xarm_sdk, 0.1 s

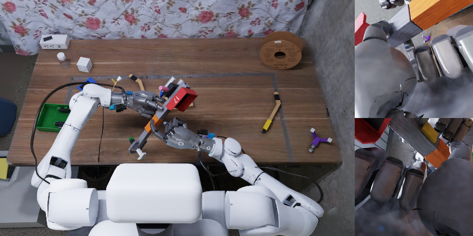R 399 34 237, 83 55 -2, 36 -58 -73, 51, tips -59 -132 237, -57 -196 237, -23 -145 131, -4 -146 130, 13 -153 123. L 430 16 268, -70 -68 20, 34 -57 -75, 26, tips -59 155 217, -60 191 217, -29 158 121, -10 158 117, 5 162 110. Camera -166 -42 1252, 50 1 -87, 1 -100 0
right.set_servo_cartesian([398.6, 33.9, 236.7, -91.7, -42.9, -55.1])
right.set_gripper_position(463)
right.move_thumb(-59.2, -132.4, 236.7)
right.move_index(-57.3, -195.8, 237.1)
right.move_middle(-23.5, -145.0, 131.4)
right.move_ring(-3.5, -146.0, 130.1)
right.move_little(12.9, -153.1, 123.2)
left.set_servo_cartesian([430.4, 15.7, 267.7, -75.2, 39.1, 143.7])
left.set_gripper_position(237)
left.move_thumb(-59.0, 154.7, 217.3)
left.move_index(-60.5, 191.5, 216.9)
left.move_middle(-28.6, 157.9, 121.0)
left.move_ring(-10.3, 158.1, 117.2)
left.move_little(4.6, 162.3, 110.1)

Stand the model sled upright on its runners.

right.set_servo_cartesian([403.8, 37.7, 235.5, -91.8, -43.0, -54.9])
right.set_gripper_position(452)
right.move_index(-56.9, -195.0, 237.0)
right.move_little(12.9, -153.2, 123.1)
left.set_servo_cartesian([430.4, 15.7, 267.5, -75.3, 39.1, 143.6])
left.set_gripper_position(0)
left.move_thumb(-59.0, 154.6, 217.3)
left.move_ring(-10.3, 158.2, 117.2)
